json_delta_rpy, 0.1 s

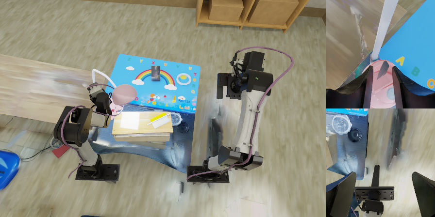R 276 -322 412, 49 -1 -87, -1 -100 0, 87. L 412 316 157, 85 44 -30, 49 -86 11, 29. Camera -145 -34 1086, 47 -1 -89, 2 -100 2

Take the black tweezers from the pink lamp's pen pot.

{"left": {"rotation": {"roll": 0.2, "pitch": 0.1, "yaw": -0.1}, "grip": 0.32}}
